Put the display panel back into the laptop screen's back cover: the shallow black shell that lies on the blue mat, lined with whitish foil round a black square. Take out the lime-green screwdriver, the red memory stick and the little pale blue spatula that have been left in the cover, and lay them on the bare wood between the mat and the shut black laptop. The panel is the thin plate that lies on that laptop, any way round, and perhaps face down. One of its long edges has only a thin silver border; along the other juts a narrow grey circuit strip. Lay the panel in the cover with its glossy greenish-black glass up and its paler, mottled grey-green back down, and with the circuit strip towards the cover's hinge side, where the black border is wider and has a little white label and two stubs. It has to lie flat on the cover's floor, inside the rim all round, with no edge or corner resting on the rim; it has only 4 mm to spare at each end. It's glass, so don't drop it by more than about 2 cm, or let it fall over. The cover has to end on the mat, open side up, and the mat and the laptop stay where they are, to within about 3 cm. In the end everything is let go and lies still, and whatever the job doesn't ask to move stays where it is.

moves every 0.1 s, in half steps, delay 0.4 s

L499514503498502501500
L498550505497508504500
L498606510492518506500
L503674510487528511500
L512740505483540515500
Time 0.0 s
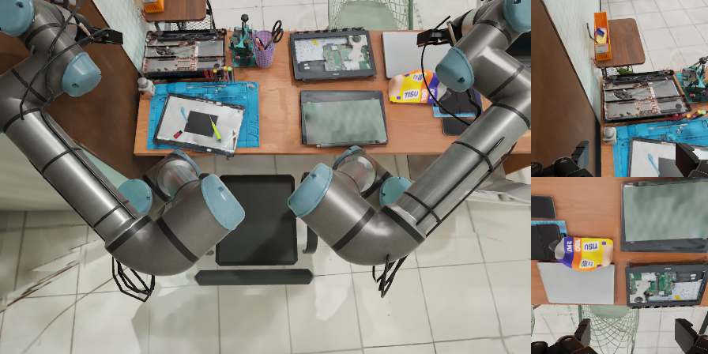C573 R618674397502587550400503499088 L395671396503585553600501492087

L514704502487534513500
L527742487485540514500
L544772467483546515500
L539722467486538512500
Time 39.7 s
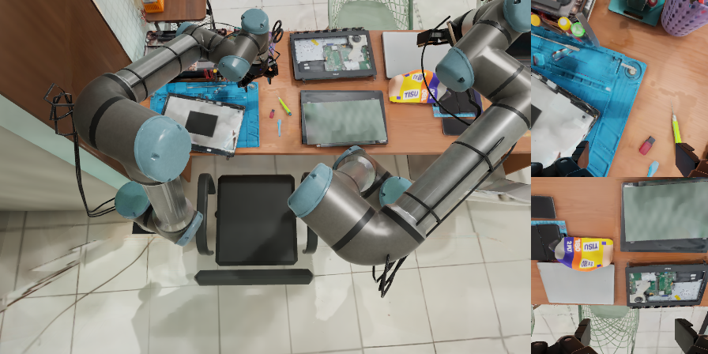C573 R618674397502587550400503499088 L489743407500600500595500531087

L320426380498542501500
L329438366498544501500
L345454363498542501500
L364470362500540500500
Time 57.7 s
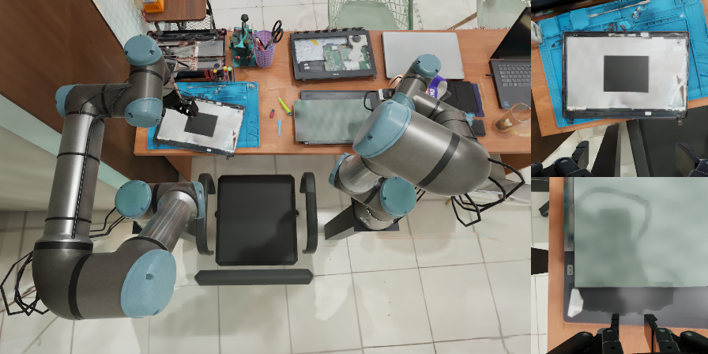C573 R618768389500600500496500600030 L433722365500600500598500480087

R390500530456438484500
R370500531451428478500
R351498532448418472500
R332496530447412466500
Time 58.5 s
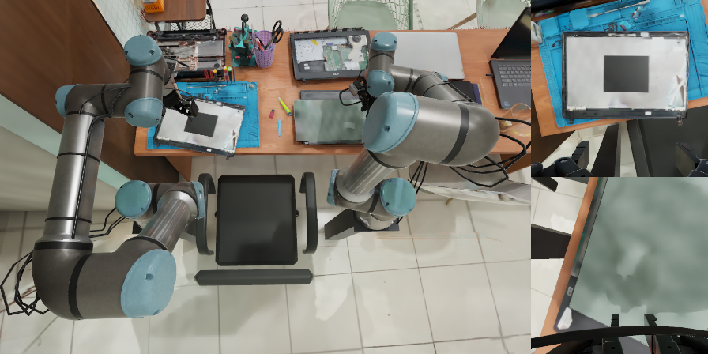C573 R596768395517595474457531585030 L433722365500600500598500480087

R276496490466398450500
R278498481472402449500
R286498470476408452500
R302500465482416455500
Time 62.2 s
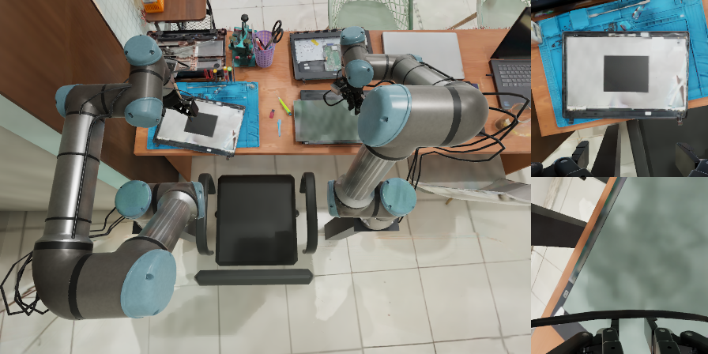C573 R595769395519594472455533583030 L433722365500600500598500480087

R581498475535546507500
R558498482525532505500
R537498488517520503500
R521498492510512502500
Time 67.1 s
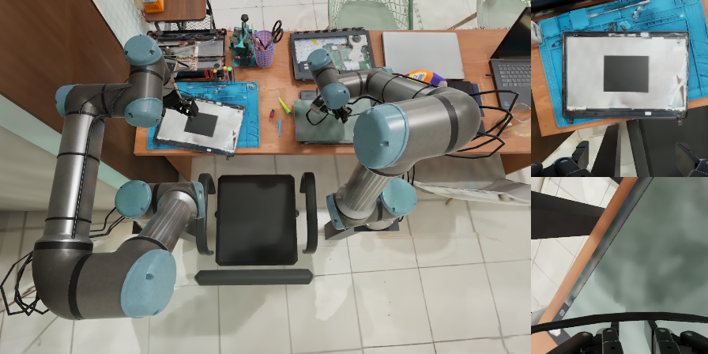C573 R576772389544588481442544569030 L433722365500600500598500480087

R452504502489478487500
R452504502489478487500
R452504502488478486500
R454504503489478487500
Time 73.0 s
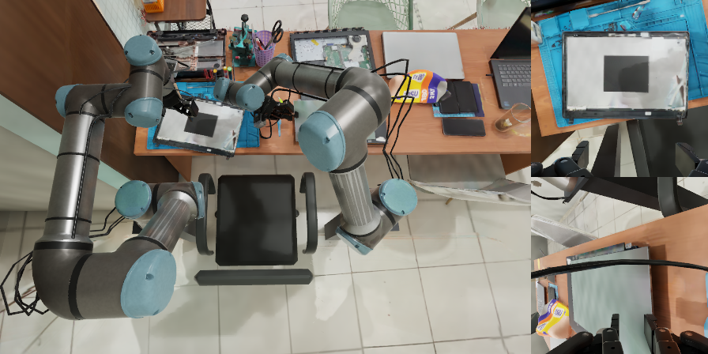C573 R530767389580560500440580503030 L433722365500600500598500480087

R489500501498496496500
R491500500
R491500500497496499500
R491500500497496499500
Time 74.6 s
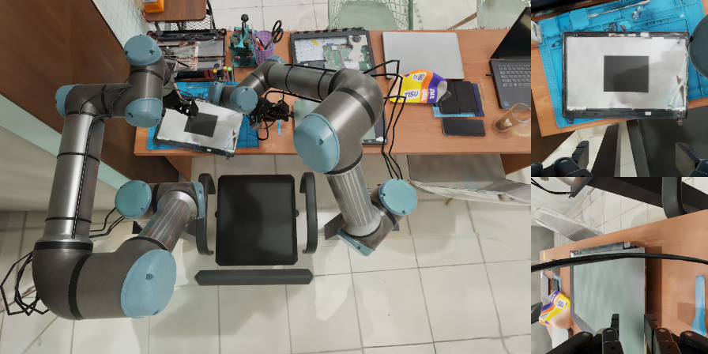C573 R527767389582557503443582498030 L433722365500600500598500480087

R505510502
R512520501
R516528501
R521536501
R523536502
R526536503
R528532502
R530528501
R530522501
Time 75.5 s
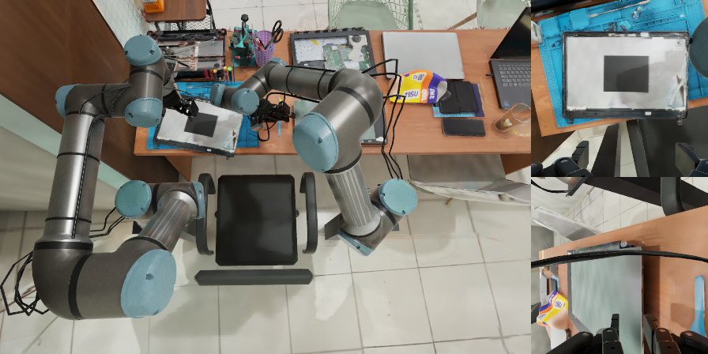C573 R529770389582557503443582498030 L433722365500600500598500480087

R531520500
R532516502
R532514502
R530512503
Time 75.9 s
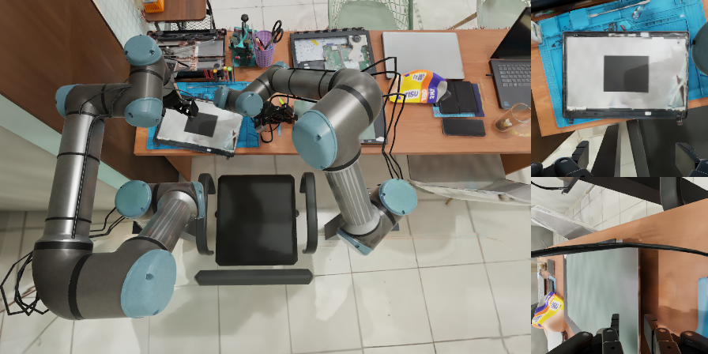C573 R532774390582557503443582498030 L433722365500600500598500480087

R530512503
R523508502
R516506501
R510502502
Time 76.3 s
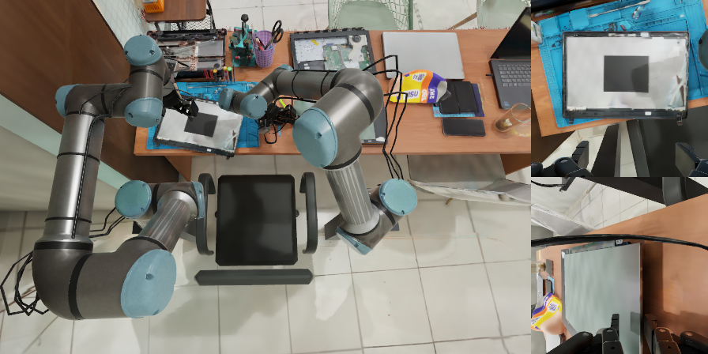C573 R535776390582557503443582498030 L433722365500600500598500480087

R505500502
R503498501501500502470
R503498501501500502470
R502498499501500502470
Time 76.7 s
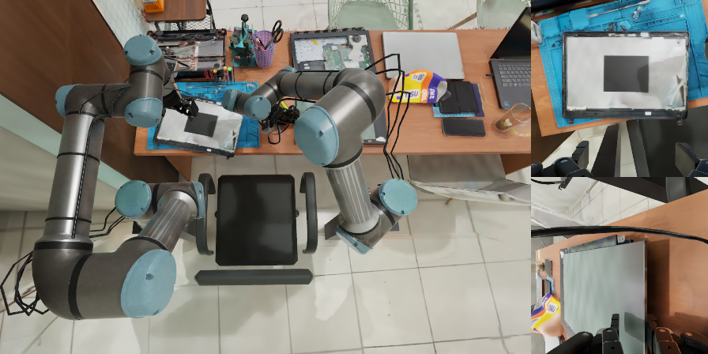C573 R538777390582557503443582498030 L433722365500600500598500480087

hold
R500500500498500501478
R500500500500502500478
R500502500500502500478
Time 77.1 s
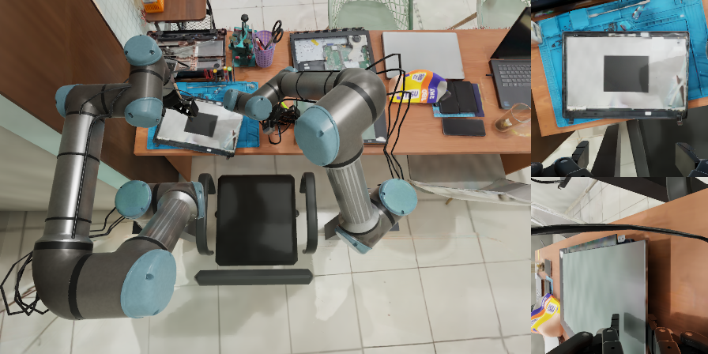C573 R538777390582557503443582498022 L433722365500600500598500480087

hold
hold
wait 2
R500490500500500496490
R500476500498500492490
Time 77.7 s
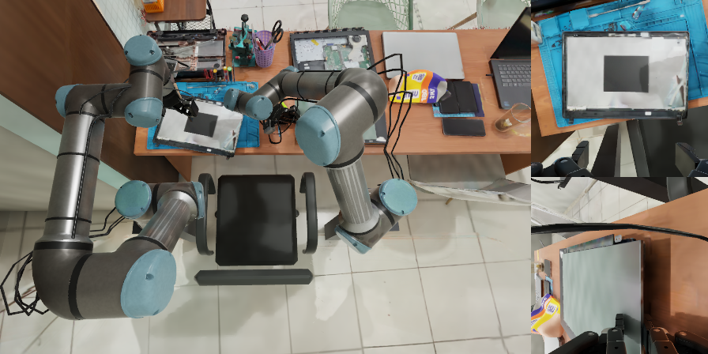C573 R539777390582558503442582499022 L433722365500600500598500480087

R500472500499498489490
R500462500498498487490
R500458500500498487490
R501454502500498487490
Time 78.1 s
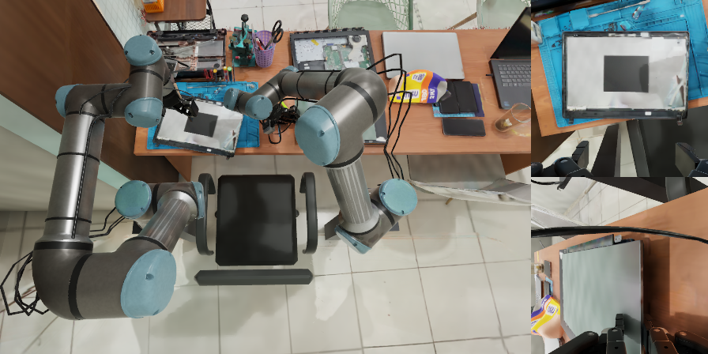C573 R539777390582557502443582499021 L433722365500600500598500480087

R503452501500498487481
R504450503500498487482
R505448502502498486483
R505446502502498486484
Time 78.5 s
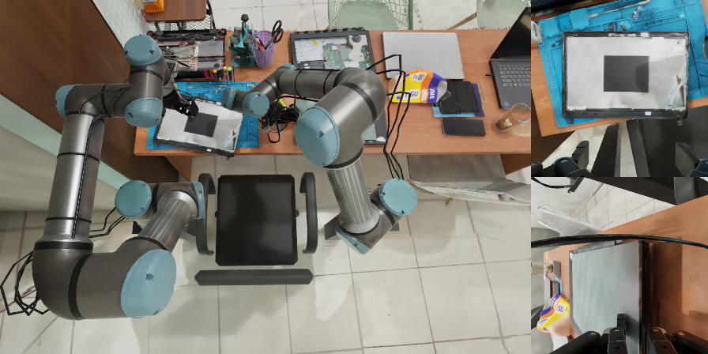C573 R539773390585553502447585499018 L433722365500600500598500480087

R507446501502498486485
R507446501502498486486
R510446502500498487487
R510446502500498487488
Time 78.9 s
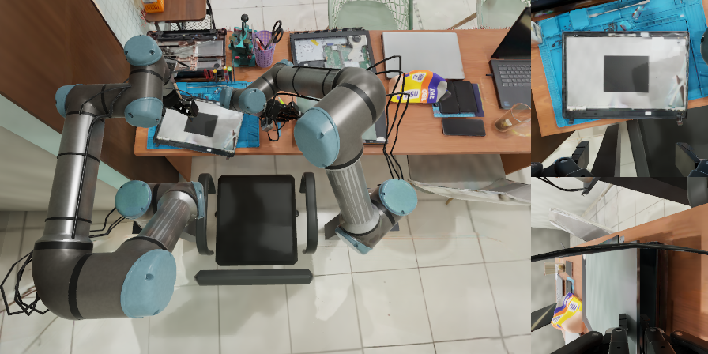C573 R539767390588548502452588499014 L433722365500600500598500480087

R511448504500498487489
R513448503502500486490
R513448503502500486490
R514448502502500486492
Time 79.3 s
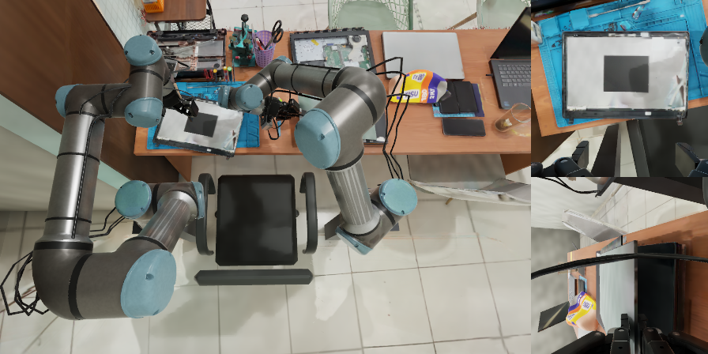C573 R540761390591542503458591499010 L433722365500600500598500480087

R510448502502498490492
R508446503501498493493
R505454502
R504452503
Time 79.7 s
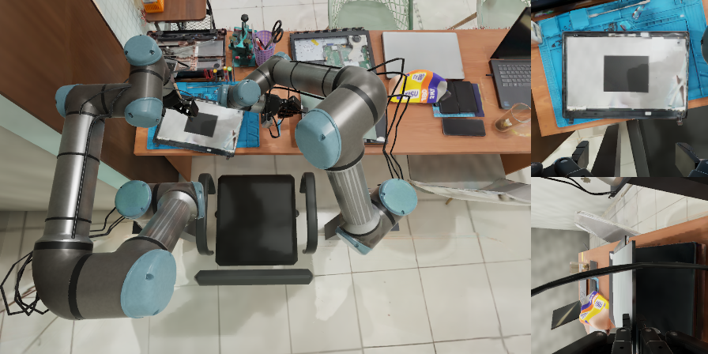C573 R542756390593537502463593499007 L433722365500600500598500480087

R501452502
R501458502
R501468502
R501478502
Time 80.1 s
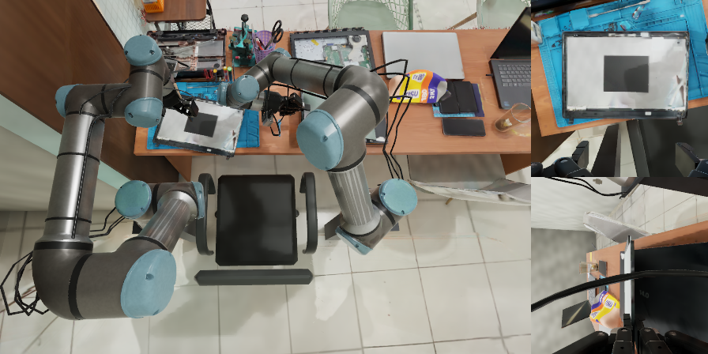C573 R542750390594534503466594499006 L433722365500600500598500480087

R501486502
R499490503
R499494503
R499496503
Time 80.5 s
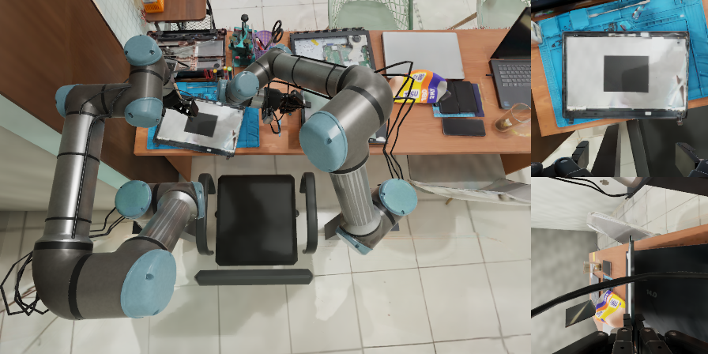C573 R543746390594534503466594499006 L433722365500600500598500480087

hold
hold
hold
hold
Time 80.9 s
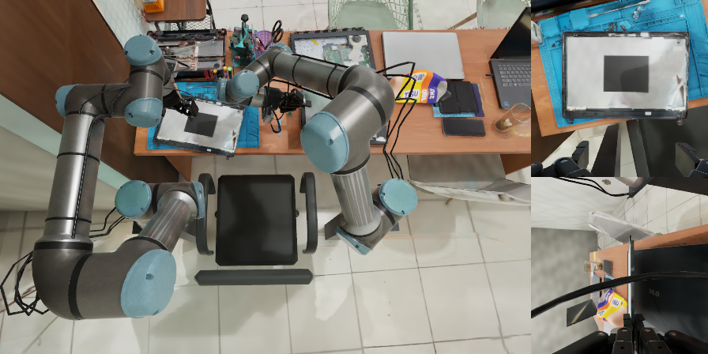C573 R543745390594534503466594499006 L433722365500600500598500480087

hold
R495492498500502504494
R490482498499502507494
R485472496499502512494
R480464496499502512494
R478460495500502513494
R478458495500502513494
R478458495500502513494
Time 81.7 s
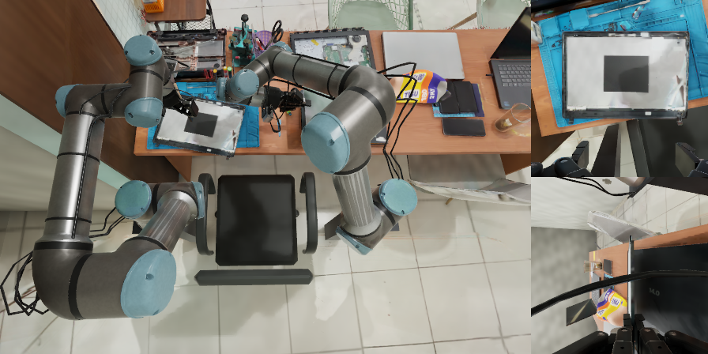C573 R542744390593536503464593499006 L433722365500600500598500480087

R478458495500502513494
R478458495499502516494
R478458495499502516494
R478456495499504516494
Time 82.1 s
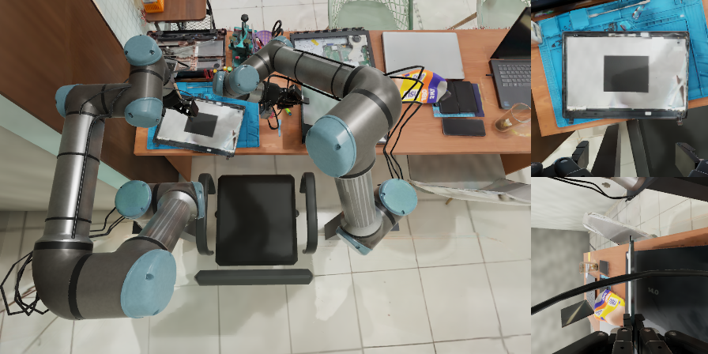C573 R539739390591541502459591499006 L433722365500600500598500480087

R478458495499504516494
R478458495500504518494
R478456495500502518494
R478456495500502518494
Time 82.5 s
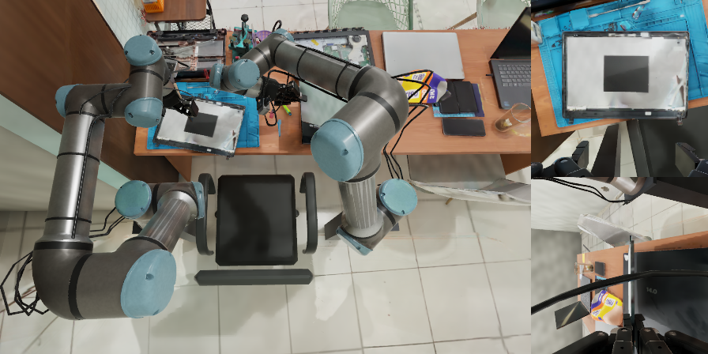C573 R537734389589546501454589499006 L433722365500600500598500480087

R479458497500502518494
R477458498500502518494
R476458496501502520494
R476458496501502520494
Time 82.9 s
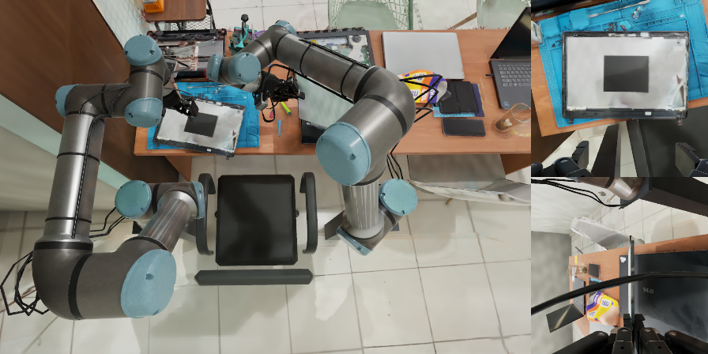C573 R534729389585552500448585500006 L433722365500600500598500480087

R476458496501504520494
R476458496501504520494
R477458498501504520494
R477458498500502522494
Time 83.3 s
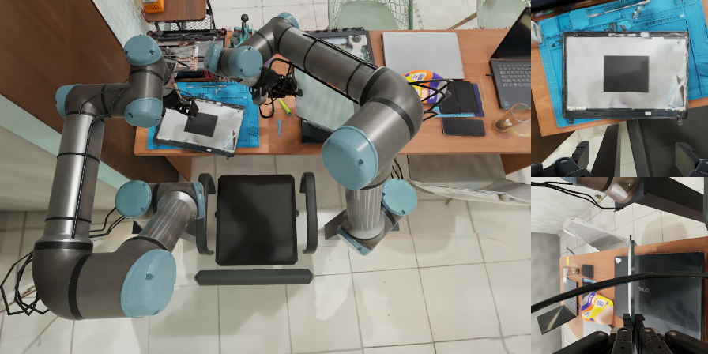C573 R531724388581559500441581500006 L433722365500600500598500480087

R479458497500502522494
R476458496500502522494
R476458496501502524494
R476458496501504524494
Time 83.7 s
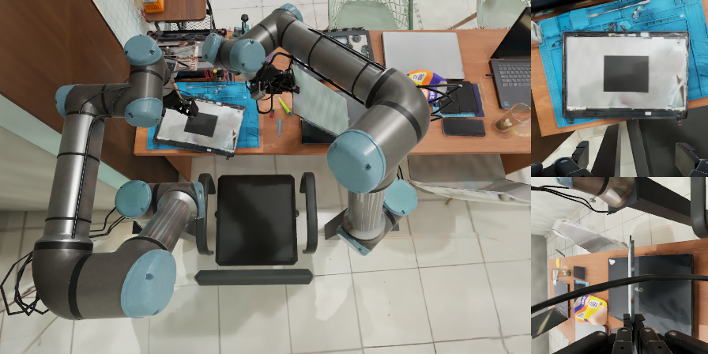C573 R528719388576565499435576501006 L433722365500600500598500480087

R476458496501504524494
R476458496502504526494
R474458497501504529494
R474458497501502529494
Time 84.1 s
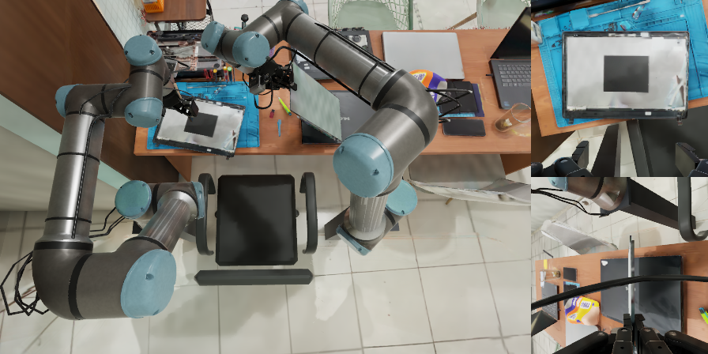C573 R525714388569572499428569501006 L433722365500600500598500480087

R474460497501502529494
R472460498502502530494
R471460496503502532494
R470460497502504535494
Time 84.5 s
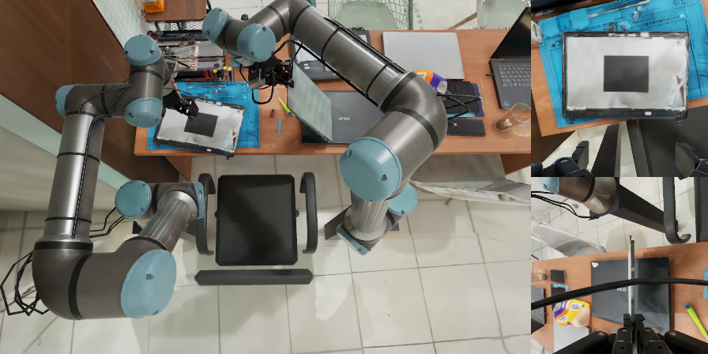C573 R522709387561579498421561503006 L433722365500600500598500480087

R471462496502504535494
R470464497503504537494
R467464496502504539494
R465464497503504541494
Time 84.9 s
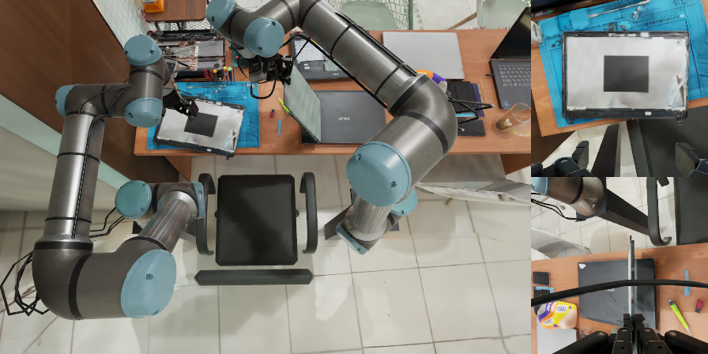C573 R519704387551586498414551504006 L433722365500600500598500480087

R462468496503504547494
R460470495503504552494
R464476495503502546494
R460482495503502552494
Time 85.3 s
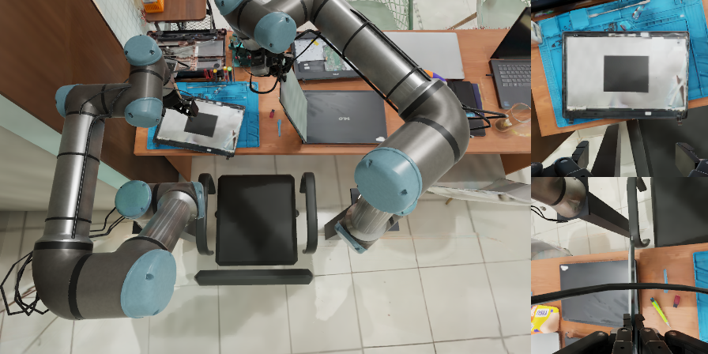C573 R515700386537593498407537505006 L433722365500600500598500480087

R458486496505502555494
R453494496505504560494
R451500495505504564494
R451508495505504564494
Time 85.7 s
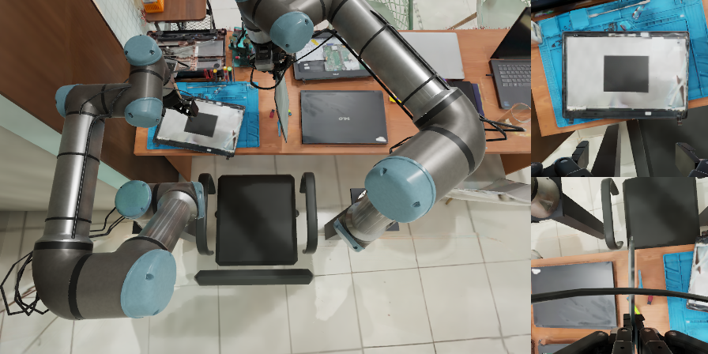C573 R510696386517598499402517507006 L433722365500600500598500480087

R453516495506504562494
R460516495504504554494
R462522496504504549494
R465526497504504545494
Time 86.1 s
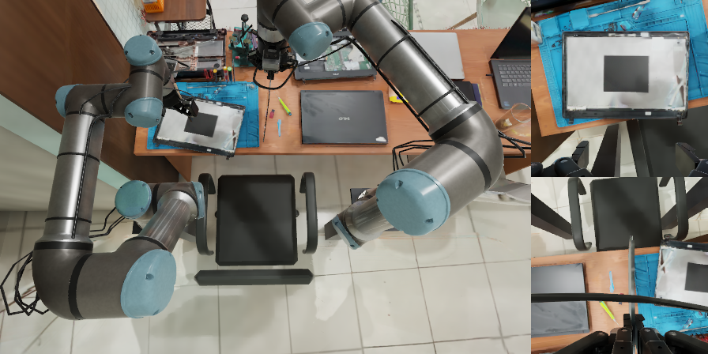C573 R505696385492600501401492509006 L433722365500600500598500480087

R465530497504504545494
R472526498503502534494
R474528497505502533494
R474530497504502531494
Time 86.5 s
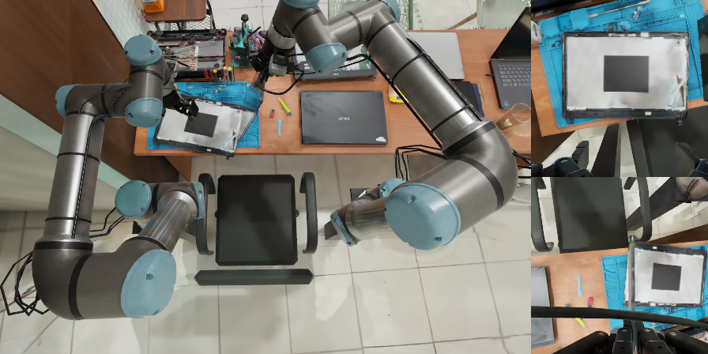C573 R500698385470595503405470510006 L433722365500600500598500480087

R471534496504502531494
R471534496504502531494
R471536496503502532494
R473538495503504530494
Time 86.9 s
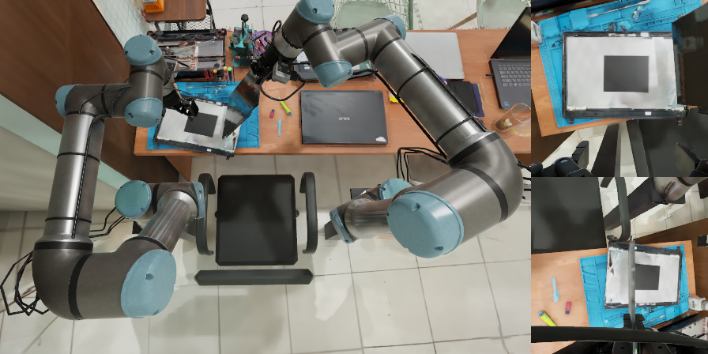C573 R496702384456590505411456510006 L433722365500600500598500480087

R473538495503504530494
R474538497503504530494
R474538497503502528494
R474540497503502528494
